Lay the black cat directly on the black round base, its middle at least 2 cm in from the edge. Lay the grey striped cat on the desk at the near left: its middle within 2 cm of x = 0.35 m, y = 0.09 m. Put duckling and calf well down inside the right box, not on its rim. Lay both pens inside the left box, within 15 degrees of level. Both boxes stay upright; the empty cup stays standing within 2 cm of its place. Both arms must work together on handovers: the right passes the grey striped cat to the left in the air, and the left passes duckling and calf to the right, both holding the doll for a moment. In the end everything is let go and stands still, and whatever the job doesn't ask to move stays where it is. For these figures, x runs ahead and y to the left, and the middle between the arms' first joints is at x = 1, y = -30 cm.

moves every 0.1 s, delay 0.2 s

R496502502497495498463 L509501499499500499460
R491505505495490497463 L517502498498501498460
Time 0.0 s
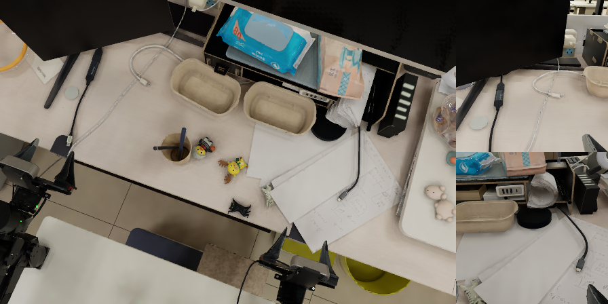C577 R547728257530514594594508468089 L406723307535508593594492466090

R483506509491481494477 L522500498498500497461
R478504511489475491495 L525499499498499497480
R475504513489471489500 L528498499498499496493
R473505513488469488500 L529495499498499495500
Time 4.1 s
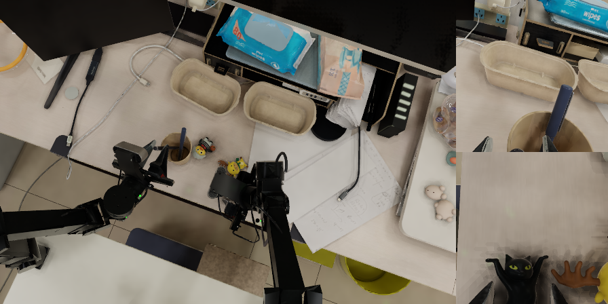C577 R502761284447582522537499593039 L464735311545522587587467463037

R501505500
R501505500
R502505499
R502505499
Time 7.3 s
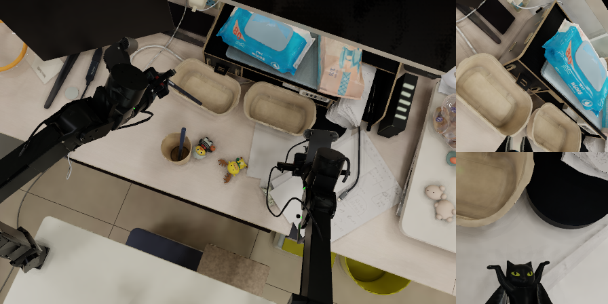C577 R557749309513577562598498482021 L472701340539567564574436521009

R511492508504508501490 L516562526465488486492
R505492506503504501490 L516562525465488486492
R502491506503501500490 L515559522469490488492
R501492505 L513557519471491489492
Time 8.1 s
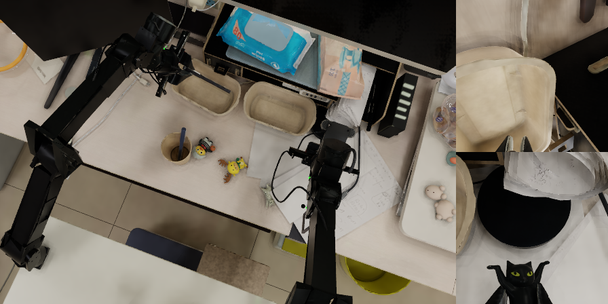C577 R564748312524576561594499465021 L481746361549585517544458579009

R500496502 L503520499
R500496502 L502514500
R500498501 L502507499
L501503499
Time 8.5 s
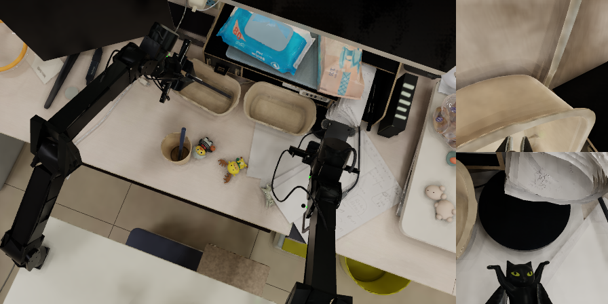C577 R565748313524575561594499465021 L482755361550585516543459580009

L501502498
L500502497
L500502497
L500502497
L500501498
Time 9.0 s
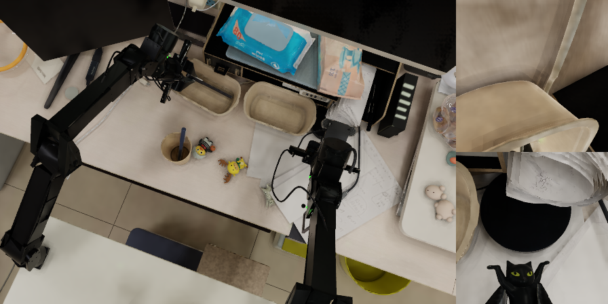C577 R564747313523575562594500465021 L482756362551584517543458580009

L500501498
L500501498
hold
hold
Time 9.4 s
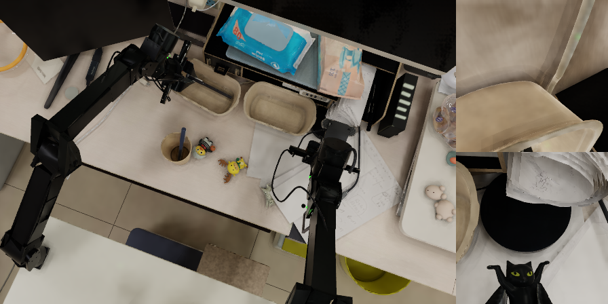C577 R564747313523575562594500465021 L482756361551585517543459580009

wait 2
R502504508 L500500500499500500514
R505507516 L500500500499500500512
R507512520 L500500500500500500508
R507515520
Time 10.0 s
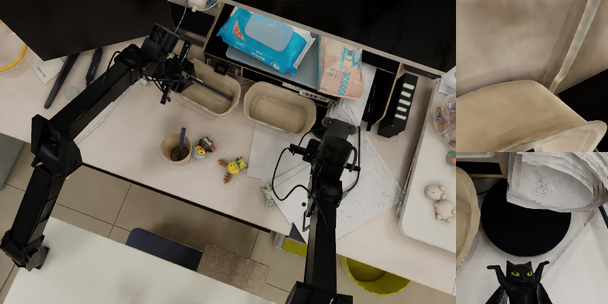C577 R565747315524574563594500465021 L482757361551585516543460581015

R507514518 L500487501
R506513515 L500475501
R505511513 L498461495503502502500
R504508512 L495454489504504506500
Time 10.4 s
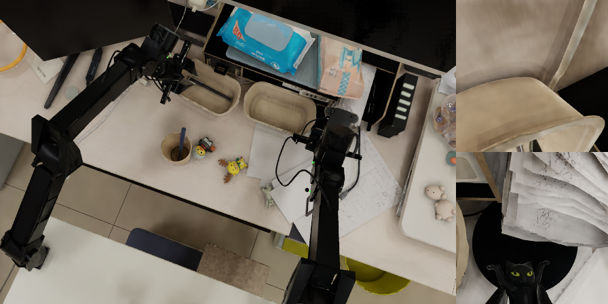C577 R568751322523575562594500465021 L482754361551585516543459581020

R504506511 L491459477511510513500
R504505510 L486470467516515520500
R502508507 L485480464519518524500
R502509505 L485482467520519524500
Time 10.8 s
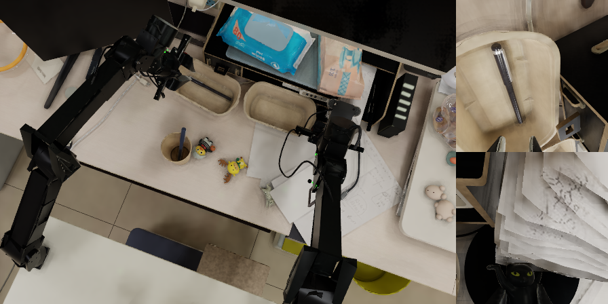C577 R570752328524574563593500464021 L480740356544588519553457573020

R501508502 L485482469521518524500
R500506500 L485481470522518523500
R500504499 L487482470522518523500
R500505498 L489482471522518523500
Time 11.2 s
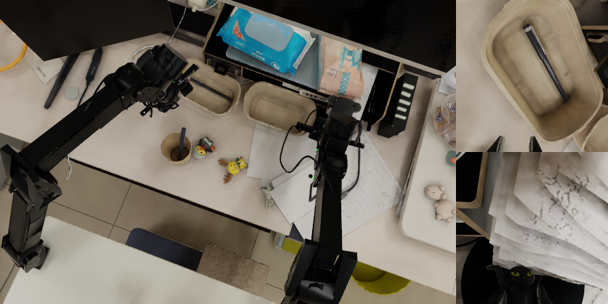C577 R571754330524574563593500464021 L476733340524592532580463547020

R500505498 L492484471522518524500
R500505499 L495486470522518524500
R500505499 L499491471522517523500
R500503499 L503494472521516522500
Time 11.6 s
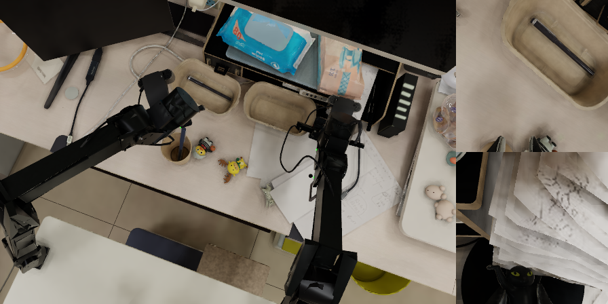C577 R571754330523574563593500464021 L473728327509586550596480517020

L506497476519514519500
L507497480517512517500
L505496487514508512500
L503496492511506510500
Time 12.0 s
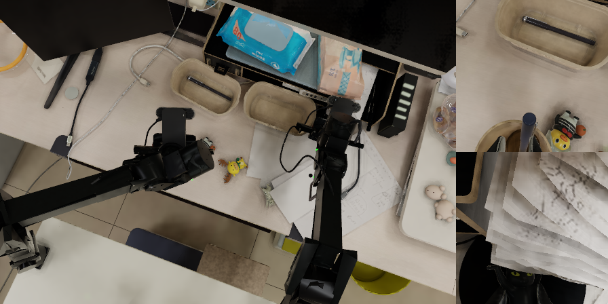C577 R571755330523575562594500465021 L476728314502574567600503493020

L500497498507503506500
L498497502505500503500
L498498503503499502500
L498498503503499502500
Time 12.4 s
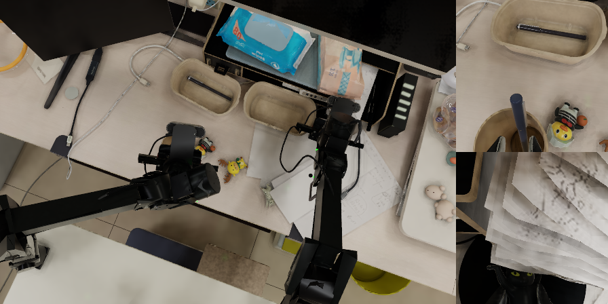C577 R571755330523575562594500465021 L477727310502567574598513486020

L498498503503500502500
L498497503503500502500
L498498502
hold
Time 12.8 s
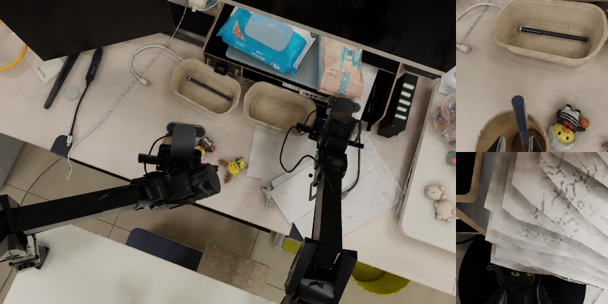C577 R571755330523575562594500465021 L477727310501566575598514486020

hold
hold
hold
R500500500501500500514 L500507508500500500517
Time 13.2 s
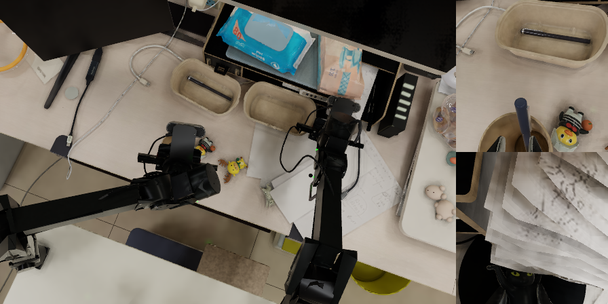C577 R571755330523575562594500465021 L477727311501565576598515486020

R500500500501500500512 L500514517501500500517
R500500500501500500509 L501518521501500500509
L501521521
R498492496 L502518515
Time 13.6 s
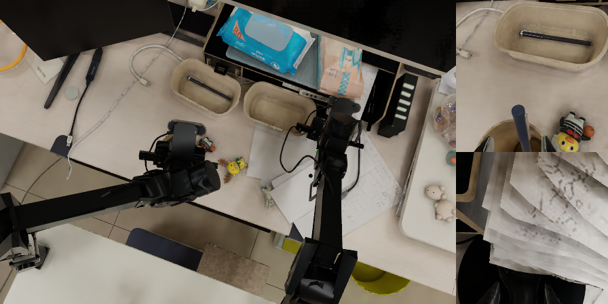C577 R571755330523575562594500465031 L477730314501564576598515486036

R496485491 L503515511
R494474486 L503509505
R493468482 L502505502
R494473483 L502503500
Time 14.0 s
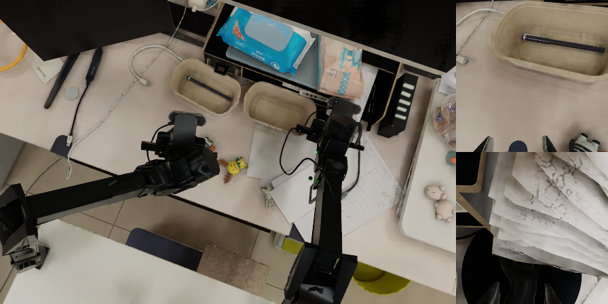C577 R570752327523575562594500465032 L476735320500564577598516487036

R494480486 L502503499
R496492491 L502503499
R498498495 L502503499
R499500497 L501502500
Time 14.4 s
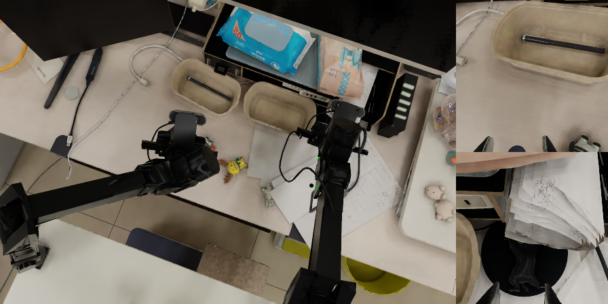C577 R568742323524574563594500465032 L477736321500564577598516487036

R499499498
R499499498
hold
hold
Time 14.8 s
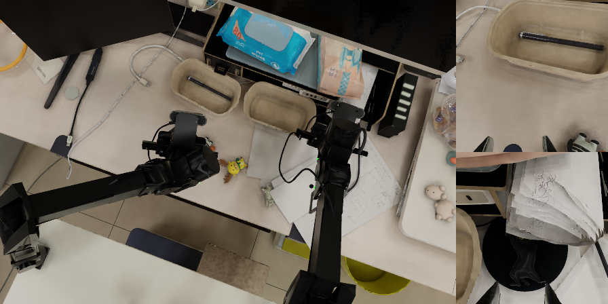C577 R568742322523574563594500465032 L477736320500565576598516486036

hold
hold
L500499500500500500464
R500500500 L500500500500500500464
L500500500500500500479
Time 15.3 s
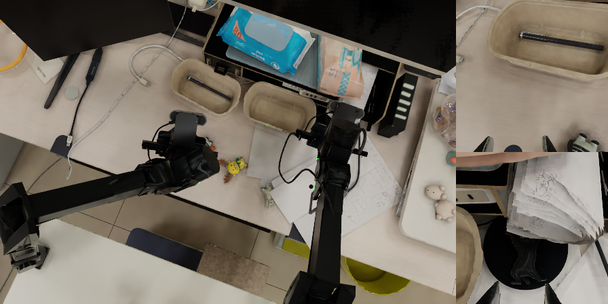C577 R568742322523574563594500465032 L477736321500565576598515486029

L500500500500500500491
L500500500500500500491
L500500500500500500491
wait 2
R492501492498506502500 L501489503
R483502484497512504500 L503478507
R469504471495522508500 L504464510
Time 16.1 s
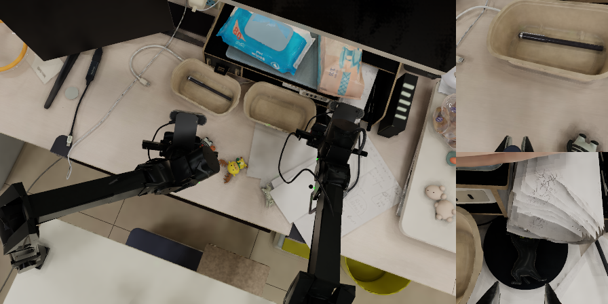C577 R567742321524575562593500464032 L477736321501565576598515486010

R462505461493530510500 L503458512
R458507455492535511500 L501456513
R458508452491538512500 L501457513
R459508450491539512500 L490462518494496495491
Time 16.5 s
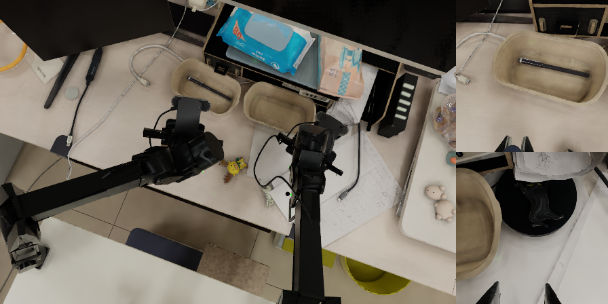C577 R554742311532581549580505440032 L481721325502564577598513486010

R459506449491539511500 L480465524489492487491
R464504455492535509500 L481487529485487480491
R469504459492532508500 L488510528483485477491
R477504469493524506500 L499533526482485475491
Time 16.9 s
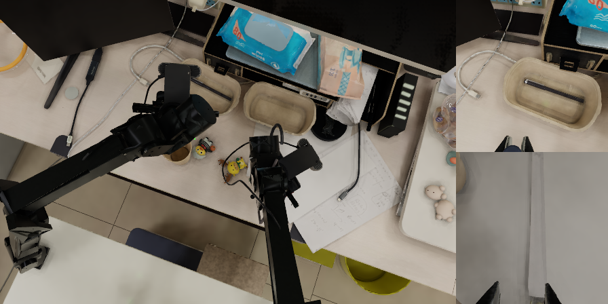C577 R537744294536590524545505411032 L477705334505569572600500493010

R482505475494518505500 L507538525482485473491
R491504486496510502500 L513538527484484471491
R497503493497505501500 L515540528484484471491
R500502497 L516541529484484471491
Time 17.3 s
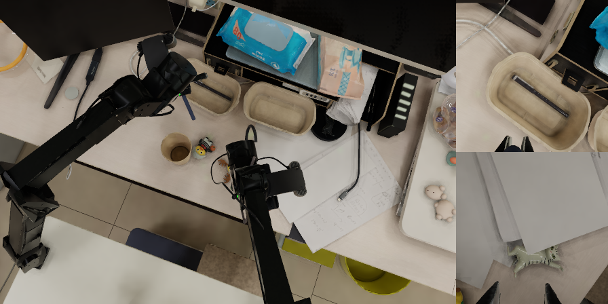C577 R528744284534594509518502402032 L476716346514581557594471517010

R500502498 L517542529484484471491
R501502498 L515542526486485474491
R501502498 L515541523487487476491
R501502498 L512536515492492484491
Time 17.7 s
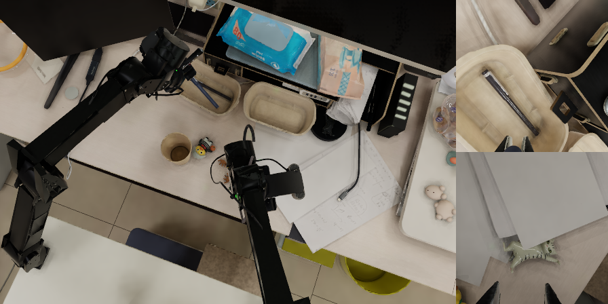C577 R527745283533594507516502401032 L480734357532584544574449544010

L510532506496497490491
L507525501500499495491
L505520501501500497491
L504515502
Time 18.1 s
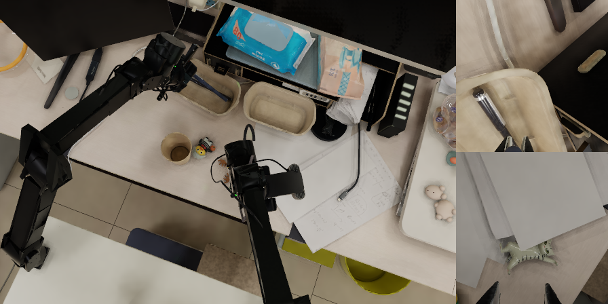C577 R527745283533594506515501401032 L482749362540582540560443557010

L503512501
L502506500
L502502500
L502499500
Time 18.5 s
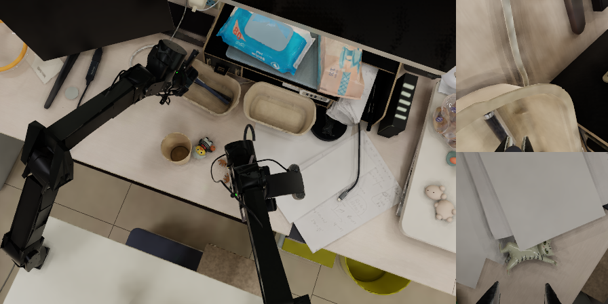C577 R527745282533594505515500401032 L482755363541582540559442557010

hold
L502500499
hold
hold
hold
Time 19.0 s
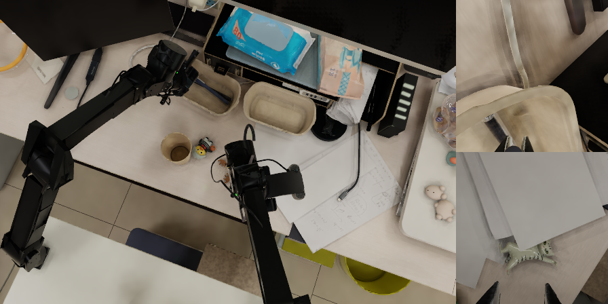C577 R527745282533594505515500401032 L482755363541581541559442556010

R502507500500498499540
R503515500500497499540
R505521500501497499533
R506522502501497500514
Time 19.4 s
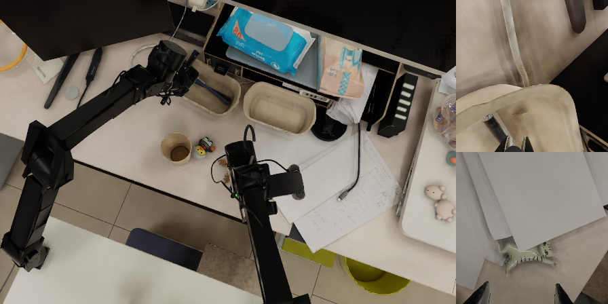C577 R528747282533594505516500401055 L483755363542581541558442556010

R505523504501497500505
R504524504
R503521503
R502517503
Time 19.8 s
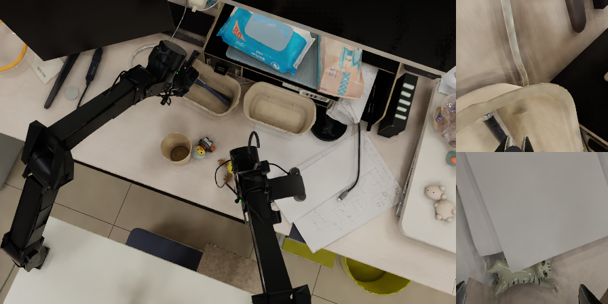C577 R530755282533594506519499402078 L483755363542581541558442557010

R501509503
R500503502
hold
hold
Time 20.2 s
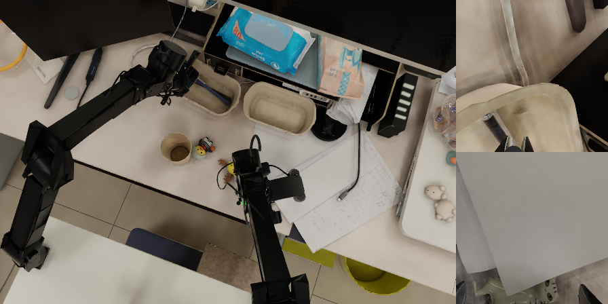C577 R531761282533594506520500402078 L483755363542581541558442557010

hold
R500501501501500500460 L500500500500500500514
R500501501501500500460 L500500500500500500512
R500500500500500500460 L500500500500500500509
R499500500500500500460
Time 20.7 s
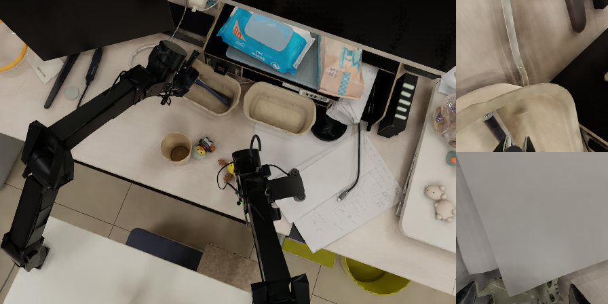C577 R531761283533594507520500402059 L483755363542581541558442557016

R499500500500500500460
R500500500500500500460
L500489500
L499479500
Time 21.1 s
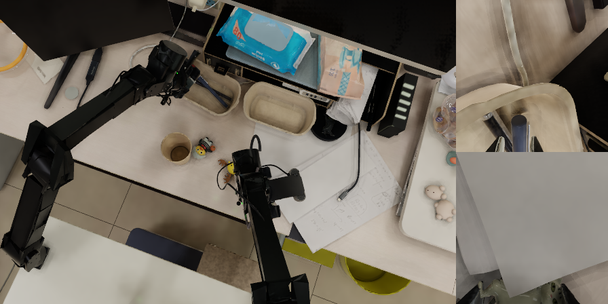C577 R531761283533594507520501402053 L483755363542581541558442556021

L499465498501502499500
L498454495502504498500
R493499498 L496458489508514493500
R487499497 L495469482512523489500
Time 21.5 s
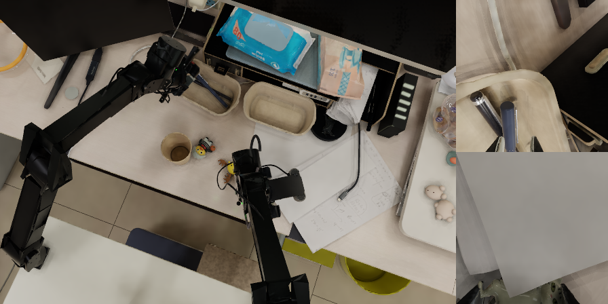C577 R531761283533594507520501402053 L483748362543581540559441556021

R482492495 L497479481515528487500
R482484495 L497480483518530486500
R481471502503501506490 L500478483519531484500
R479461509505500511490 L501478482519531484500
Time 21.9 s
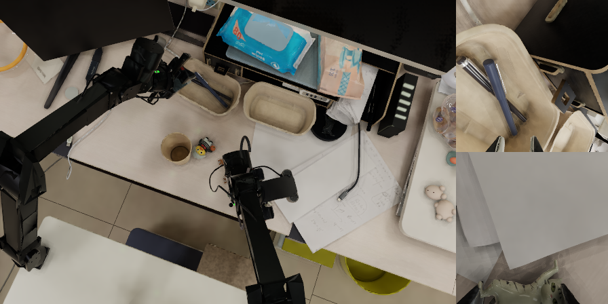C577 R525760281533594507521500402052 L481739354563570534562428532021

R476464519509498520490 L500479481519531484500
R475472525511496527490 L498480480519531484500
R474477530513495531490 L498481479519531484500
R472475534515495532490 L497481478519531484500
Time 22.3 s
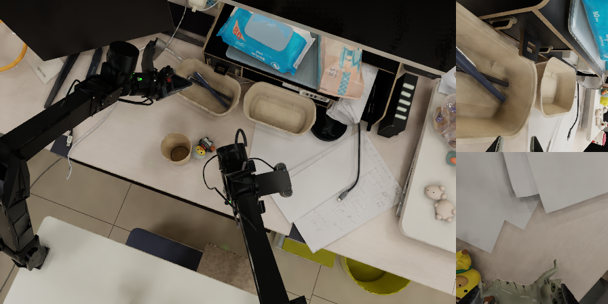C577 R517748286515598515521512403052 L480734347585549517551414496021

R470474534516494533490 L497483477518531484500
R471473534516494533490 L496487477517530485500
R471472534516494533490 L495488479515527487500
R471472533516494533490 L495490481512523489500
